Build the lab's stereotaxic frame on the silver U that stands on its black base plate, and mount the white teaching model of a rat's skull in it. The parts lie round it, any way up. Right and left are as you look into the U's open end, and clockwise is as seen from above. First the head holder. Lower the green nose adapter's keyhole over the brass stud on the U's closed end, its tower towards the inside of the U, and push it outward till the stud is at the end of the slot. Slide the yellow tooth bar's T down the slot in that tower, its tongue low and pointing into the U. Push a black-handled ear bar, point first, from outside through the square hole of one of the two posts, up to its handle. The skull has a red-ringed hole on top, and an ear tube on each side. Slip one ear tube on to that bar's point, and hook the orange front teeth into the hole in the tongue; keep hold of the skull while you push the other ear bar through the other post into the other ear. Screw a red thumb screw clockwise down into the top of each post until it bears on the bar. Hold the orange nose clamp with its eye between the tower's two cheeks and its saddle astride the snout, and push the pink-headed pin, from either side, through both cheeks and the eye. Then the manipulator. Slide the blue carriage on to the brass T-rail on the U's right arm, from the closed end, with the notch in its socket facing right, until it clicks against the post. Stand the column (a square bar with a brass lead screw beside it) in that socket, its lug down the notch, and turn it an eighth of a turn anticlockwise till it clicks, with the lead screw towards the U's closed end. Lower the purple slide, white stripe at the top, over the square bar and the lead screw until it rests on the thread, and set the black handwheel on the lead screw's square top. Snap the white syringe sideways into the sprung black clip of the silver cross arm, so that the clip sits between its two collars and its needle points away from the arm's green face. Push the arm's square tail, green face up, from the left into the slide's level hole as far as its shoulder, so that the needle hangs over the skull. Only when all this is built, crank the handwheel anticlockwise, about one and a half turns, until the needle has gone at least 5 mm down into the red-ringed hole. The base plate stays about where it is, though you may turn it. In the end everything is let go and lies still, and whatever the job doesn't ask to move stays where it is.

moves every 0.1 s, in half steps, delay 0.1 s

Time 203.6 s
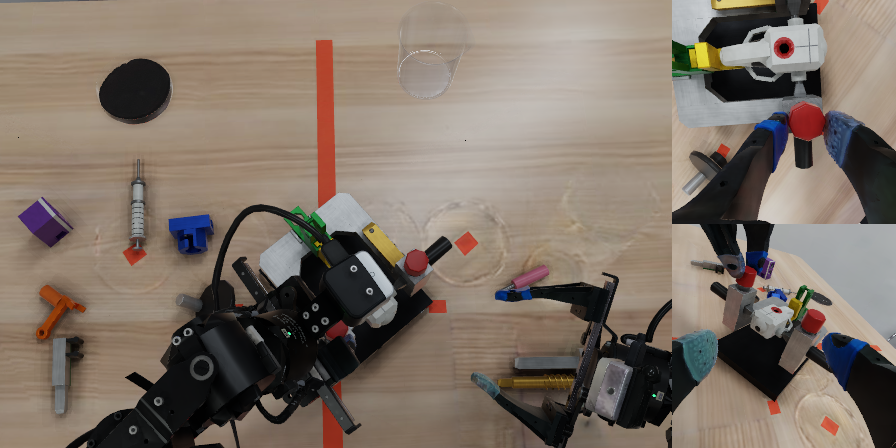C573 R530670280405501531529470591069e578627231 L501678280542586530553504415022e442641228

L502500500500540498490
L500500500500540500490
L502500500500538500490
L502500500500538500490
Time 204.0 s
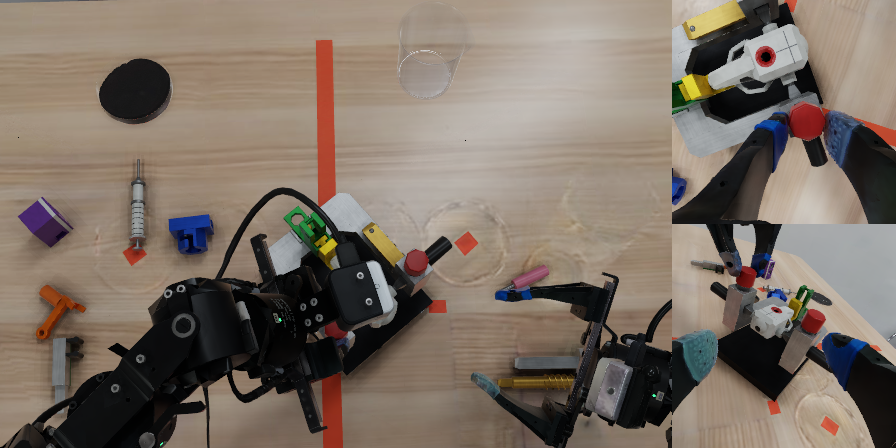C573 R530670280405501531529470591069e578627231 L501678280549585517527503404022e439638234

L502500498500538500490e478468545
L500500500500538500490e478462549
L498500500500540500490
L498500500500540500490
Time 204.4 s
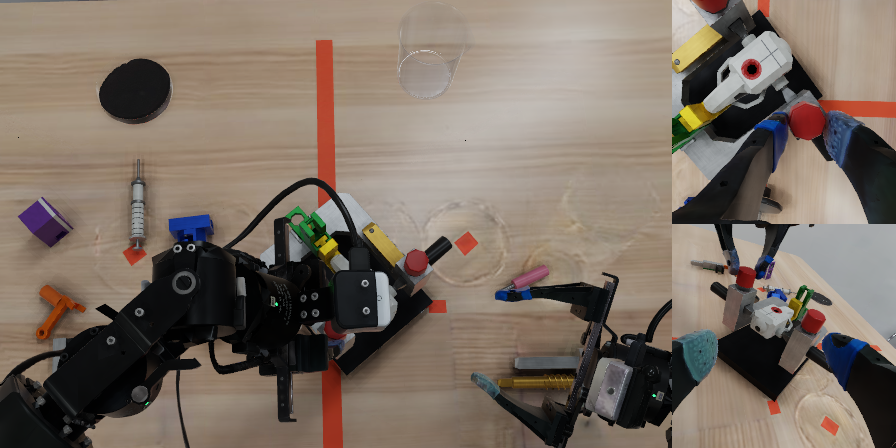C573 R530670280405501531529470591069e578627231 L501678279552585503499504400022e436632242

L498500500500524502490
L498498504502506502490
hold
hold
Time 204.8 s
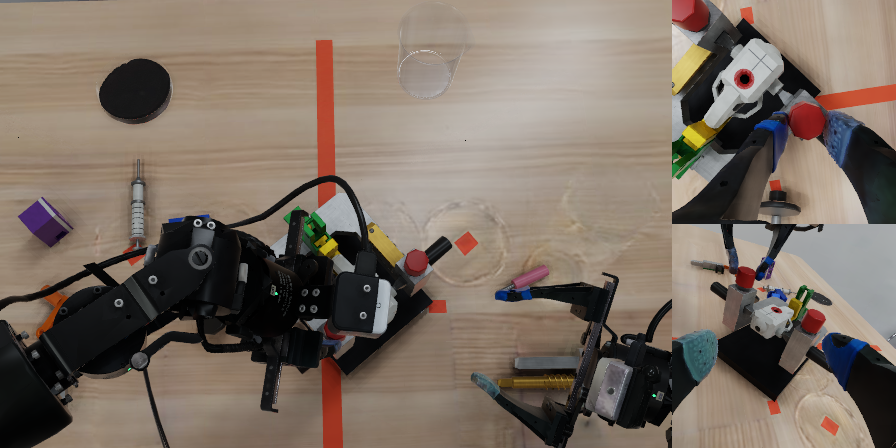C573 R530670280405501531529470591069e578627231 L501678279552586495485503401022e433624250

hold
L500500500500500500514
L500500500500502500514
L498502500500502500512
hold
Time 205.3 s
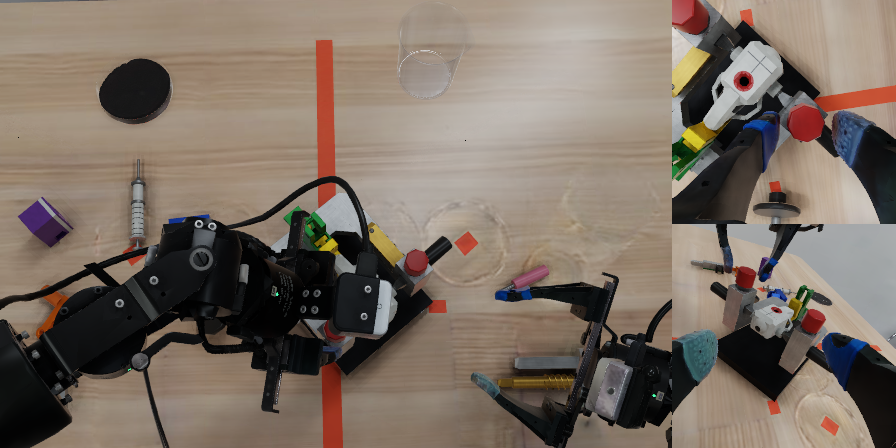C573 R530670280405501531529470591069e578627231 L501678279552585495485503401034e433624250

L498500500500486500500
L500500502500472500500
L498502496498468500500
L498502496498466500500
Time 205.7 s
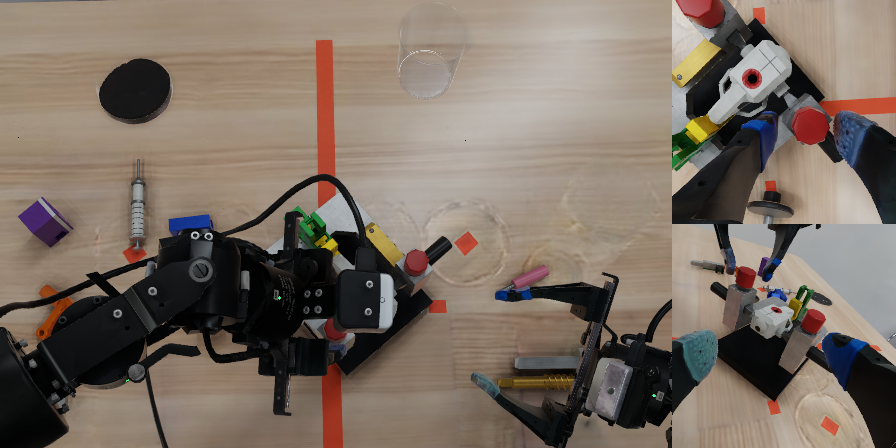C573 R530670280405501531529470591069e578627231 L502678280552585503498505400035e432625248

L498500498498466500500
L498500496498466500500
L498500496498464500500
L498502496498464500500e503524470
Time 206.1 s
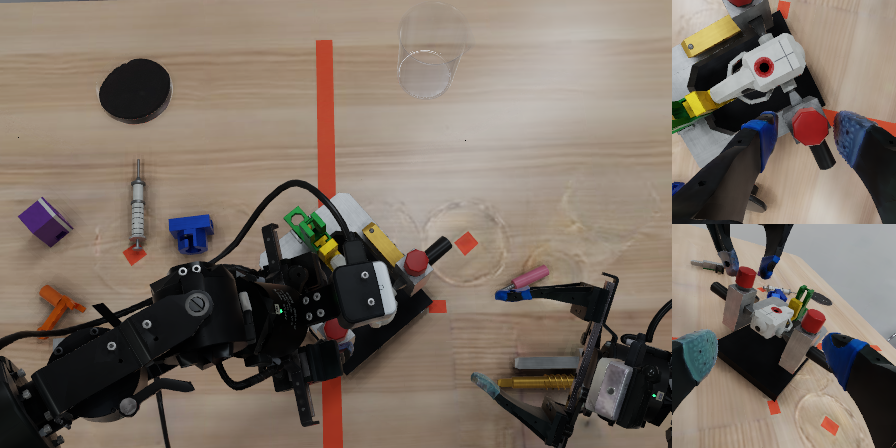C573 R530670280405501531529470591069e578627231 L502678280551585516524504403035e431627245

L498502496500464500500e505526472
L498502496498464500500
L502498494498464498500
L504498498500464498500
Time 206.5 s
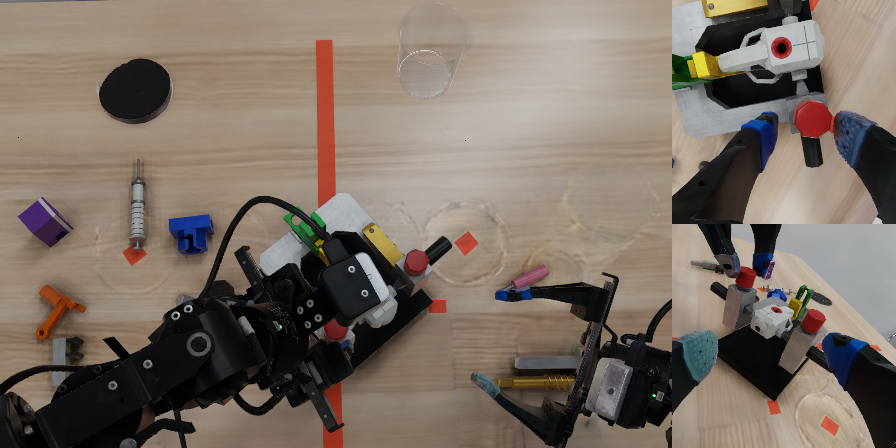C573 R530670280405501531529470591069e578627231 L500678281544585529550504414035e431631240

L504500496498464500500
L502500496498464500500
L502500496498464498500
L504500496498464498500
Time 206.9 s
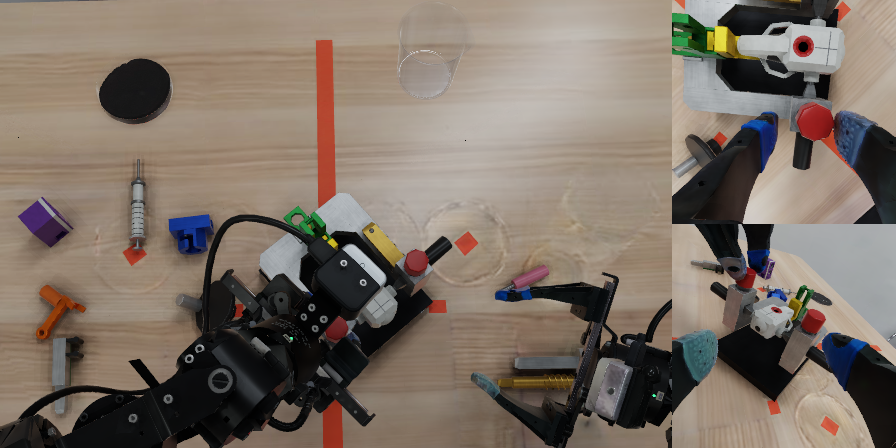C573 R530670280405501531529470591069e578627231 L500678282534585540572504431035e434634237

L502500496498464500500
L504500496498464500500e537530472
L504502494498466498500e544534464
L504504492496464496500
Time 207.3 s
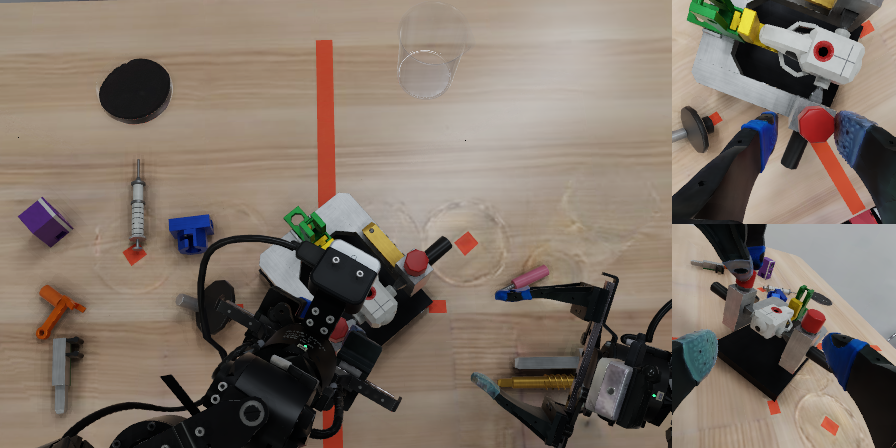C573 R530670280405501531529470591069e578627231 L500677282522585548588504452035e440638234

L498504494496464500500
L500502496498466500500
L502504496498466500500e567530445
L502508492494466498500
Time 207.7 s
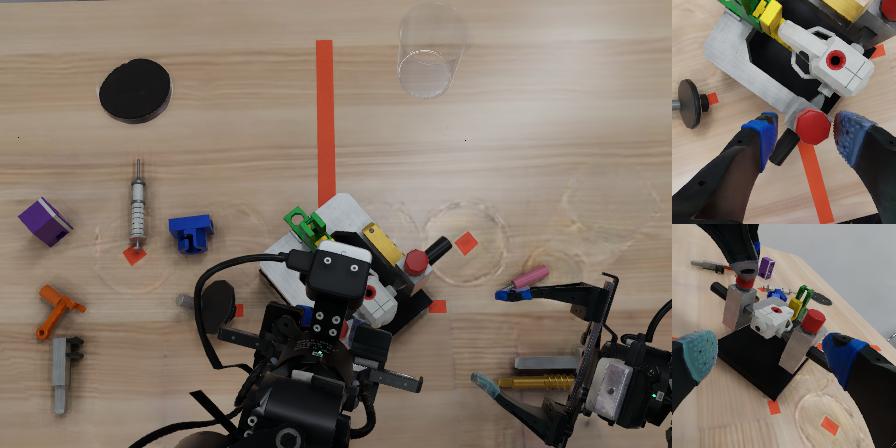C573 R530670280405501531529470591069e578627231 L499677283509584554597504476035e448643229

L503510488494482498500
L500508492496494500500e517504483
L498504498498498500465e508502490
L500502498498500500465
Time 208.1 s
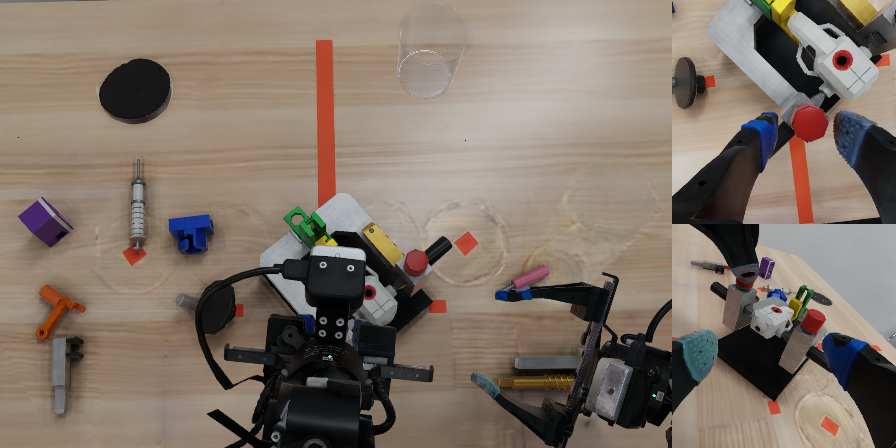C573 R530670280405501531529470591069e578627231 L500677282504585553599503488029e455646223

L500504498498502502478
L500502498498500500478
L498502498498500500478
hold
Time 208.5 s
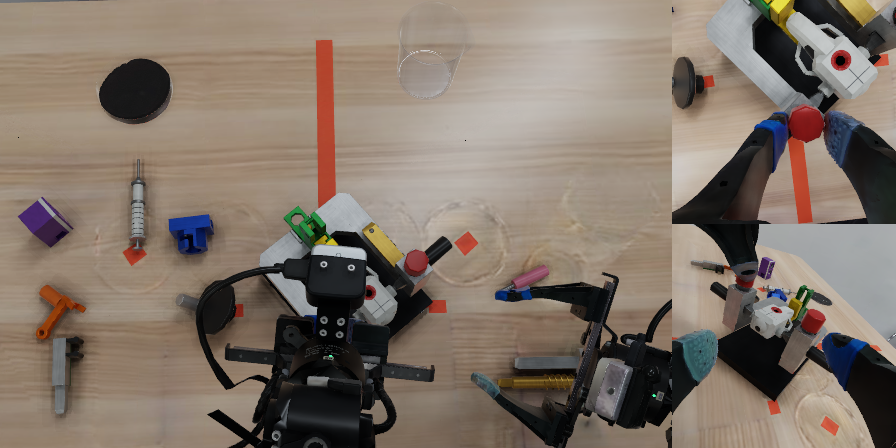C573 R530670280405501531529470591069e578627231 L500677282504585553599502488022e456646223

hold
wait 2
L502502498500516500490
L502502498500530500490
L504500500500538500490e484500491
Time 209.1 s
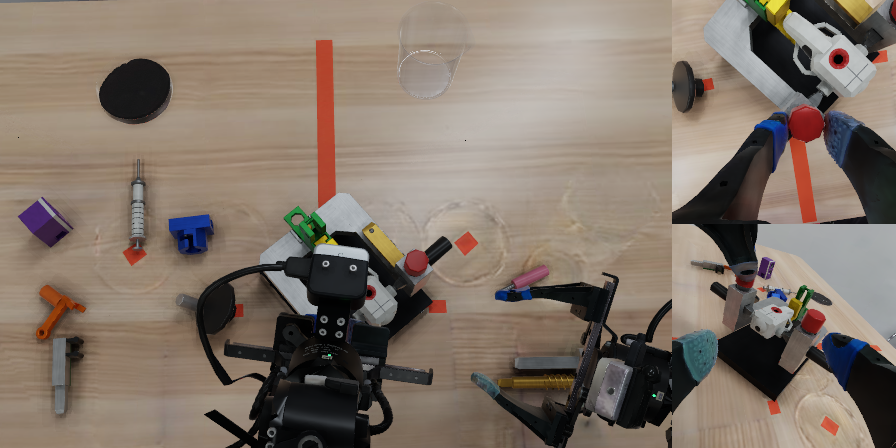C573 R530670280405501531529470591069e578627231 L500677282508585552598503481022e455646222

L504498500500538500490e484498493
L504500498500536498490
L504500500500536498490
L502500500500536498490
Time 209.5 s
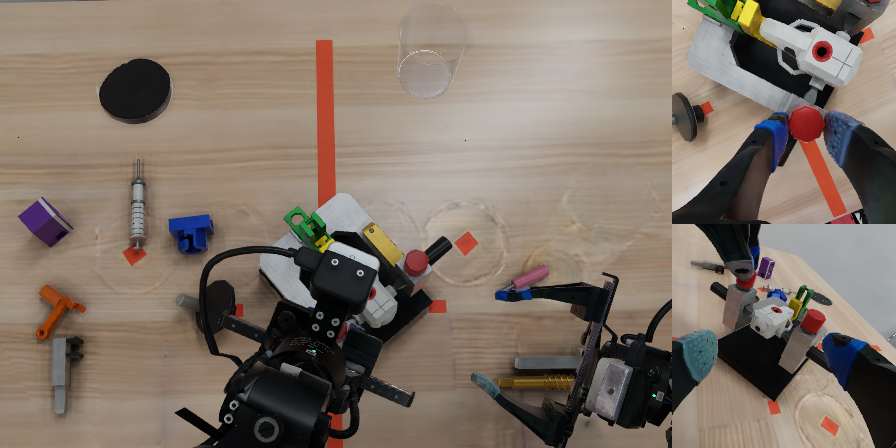C573 R530670280405501531529470591069e578627231 L501678282521585548590503456022e451645222

L502500500500538500490
L504500500502538500490
L504500500500536500490
L504500500500536498490
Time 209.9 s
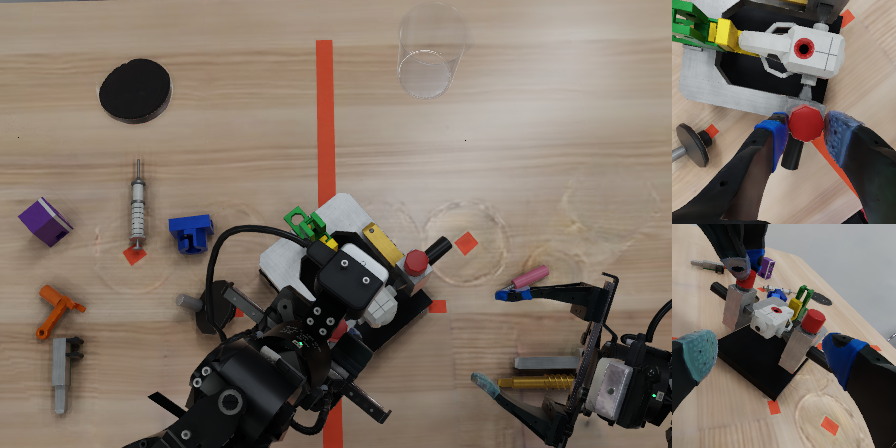C573 R530670280405501531529470591069e578627231 L501678281533585541575503434022e445643225

L504500500500538498490
L504498500500538498490
L504500500500536498490
L504500500500536498490
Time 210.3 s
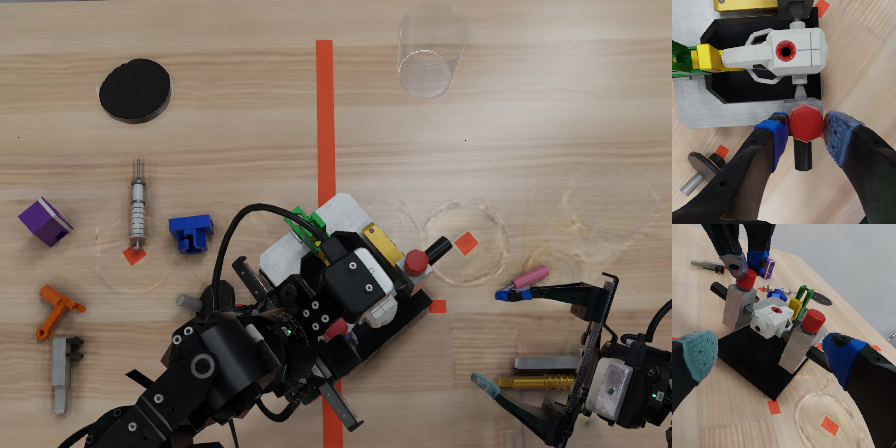C573 R530670280405501531529470591069e578627231 L501678281543585531555502417022e441641229

L504500498500538500490
L504500498500538500490
L504500498500538498490
L504500498500538498490
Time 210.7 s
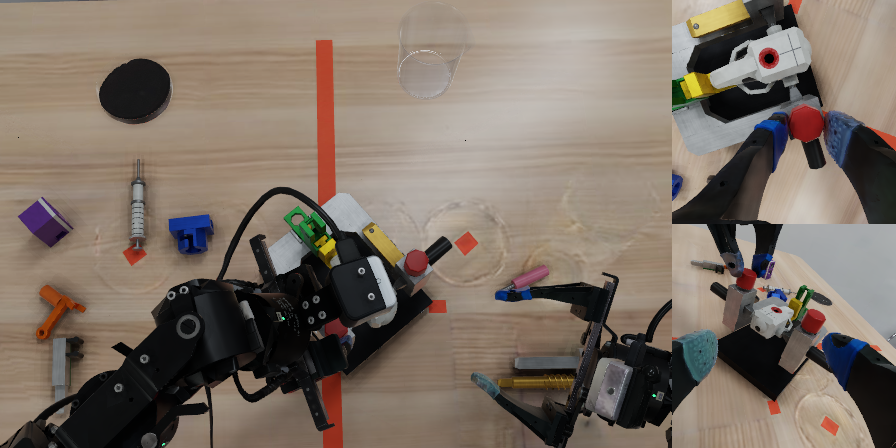C573 R530670280405501531529470591069e578627231 L502678280549585518531503405022e439638234

L504500498500536498490e482472539
L504500498500536498490e482468543
L504500498500538498490
L500500500500536500490
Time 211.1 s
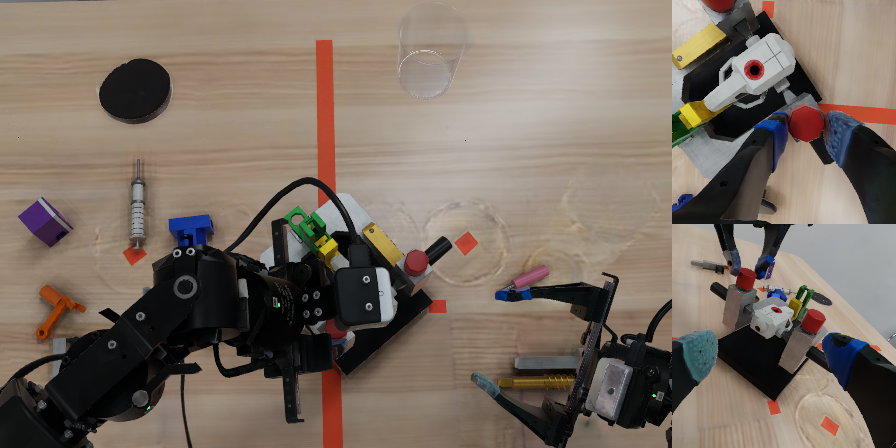C573 R530670280405501531529470591069e578627231 L502678279552585505505503400022e436633241

L500500500500500500490
L500500500500500500490
L506496498500506496490
L504500498500506498490
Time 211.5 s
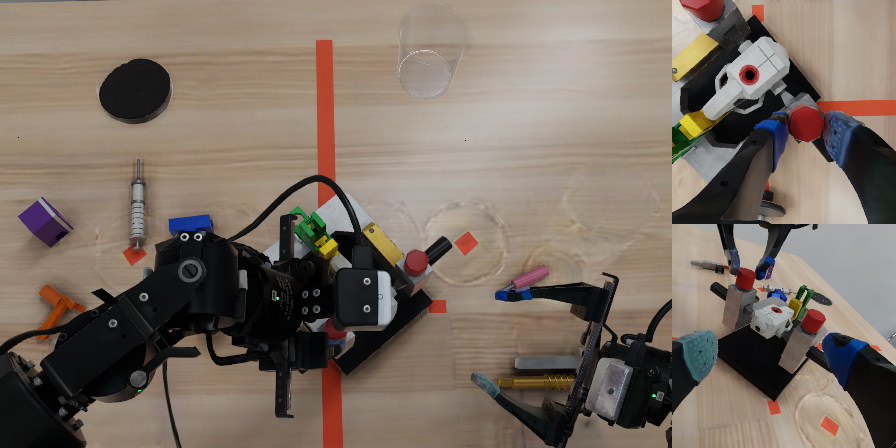C573 R530670280405501531529470591069e578627231 L501678279553585500498502400022e434630244

hold
Le506510494
L500500498500502500518
L500500498498500500518e489482514
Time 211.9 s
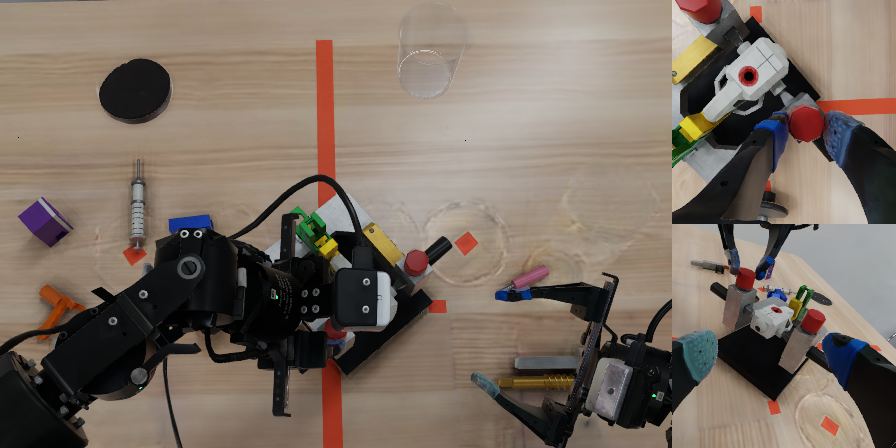C573 R530670280405501531529470591069e578627231 L501678279553585500496502400023e435630245

L500500498498500500515e487480515
L494498506
L486482507
L480468505
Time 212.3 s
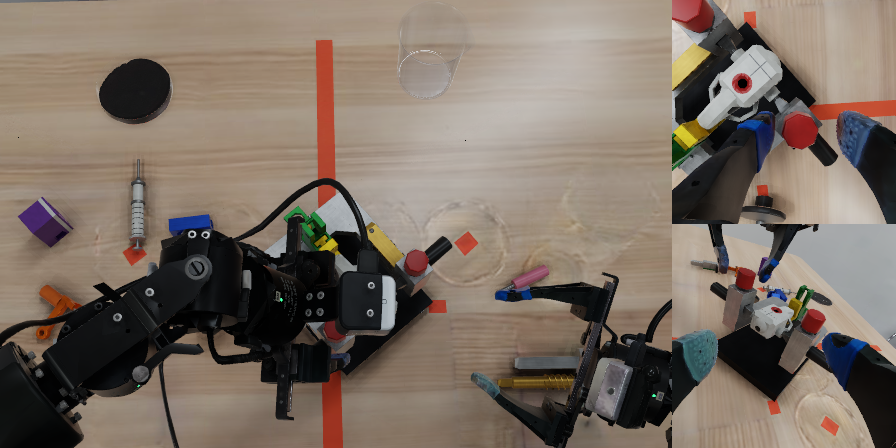C573 R530670280405501531529470591069e578627231 L502678278553585498495501400039e433628246

L476460507
L478456509e469462511
L486472507e478468509
L492488508
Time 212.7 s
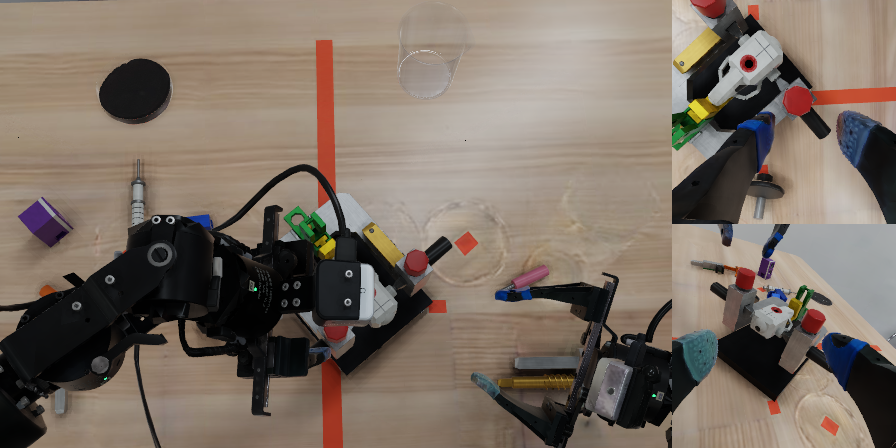C573 R530670280405501531529470591069e578627231 L498671279553585498496501400039e429623247

hold
hold
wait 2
R504502506490512502500 L488490501509498488500
R508506510478522501500 L478484501513494477500
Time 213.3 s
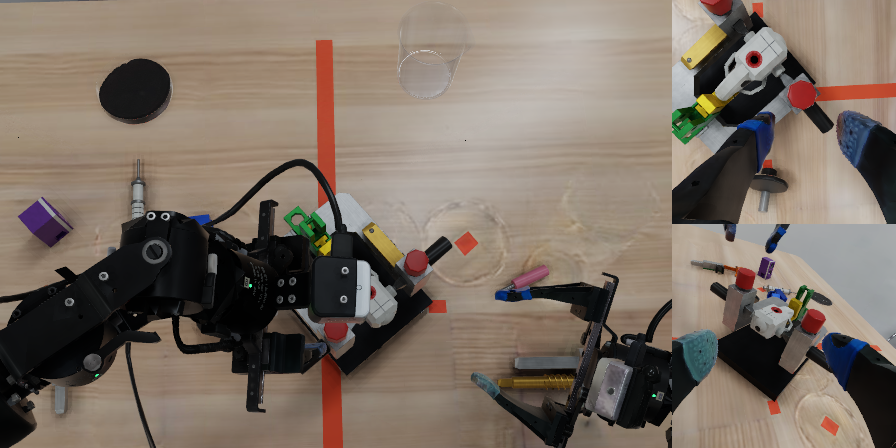C573 R530671280405501532531471591069e579626231 L497670279555584500496503400039e427621247

R512508509474524501461 L468486499513492473531
R516506511474526501460 L470486497513494471531e452474454
R512508511474526503474 L468486497513494473519e456466460
R512508509474524503493 L466488498513494475500
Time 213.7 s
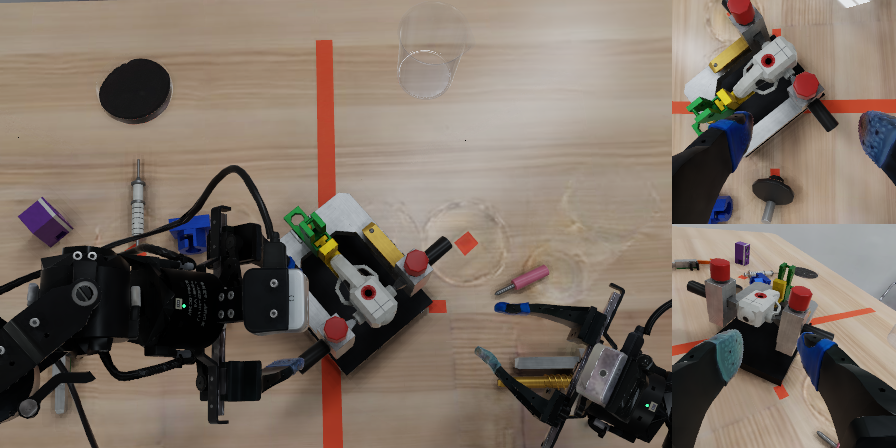C573 R532673283413507548547489587033e581625226 L492666280571570510502513401067e419619237

R512508509474524501500 L470486501513494473500
R514506511474526501500 L468488499513492473500
R512506511476526501500 L464488502513490473500
R512506511476524501500 L464490500511492472500e483476477
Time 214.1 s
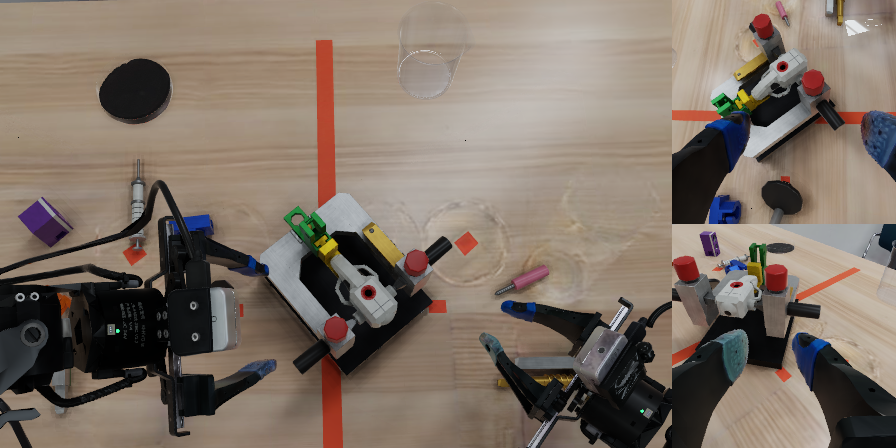C573 R534676285423516562563506577030e583623222 L487662279583552520509522403069e413615230

R514506509474524501500 L464490502513492473500e487480483
R514506511476526501500 L462490502513492475500
R512506511476524501500 L476496501507494486500
R510506508474524503500 L488508499
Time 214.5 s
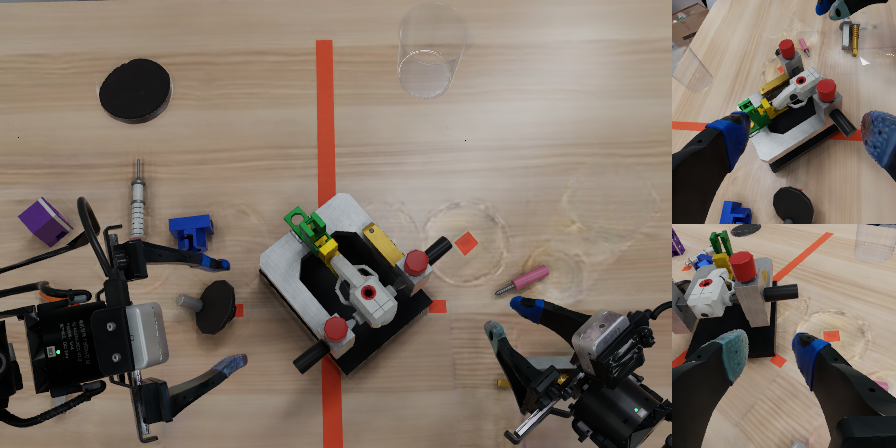C573 R537678288435528571576520561030e585620220 L481658280591532528519528406069e411612226

R514504511476526501500 L498504500
R512506511476524501500
R512506511474524501500
R514506511474526501500e501498488 L502502500
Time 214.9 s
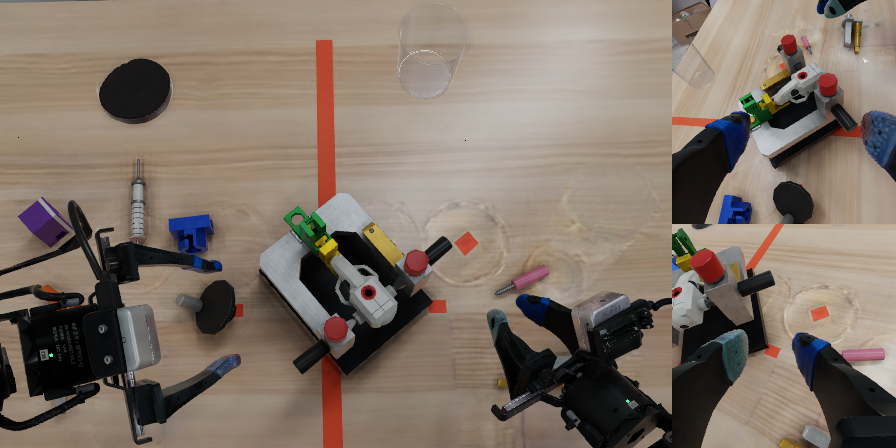C573 R540681290449541576586531541030e586619219 L480659280590532529520528406069e411612226

R512504511476526501500e499502488
R512506511476526503500
R504506510476526505500
R503506512476526505500
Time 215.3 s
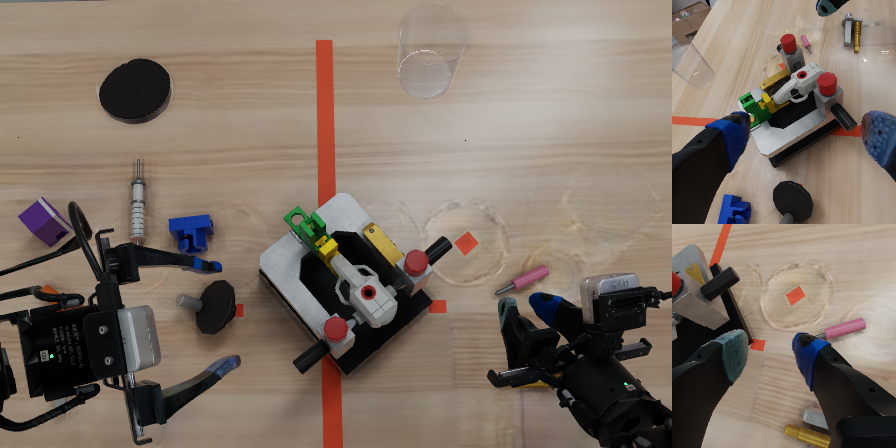C573 R544684291464556575591537517030e586619217 L480659280590532529520528406069e411612226

R503502514478526505500
R505502516478526503500e482528489
R505502514476526505500e477534487
R505504512476528507500
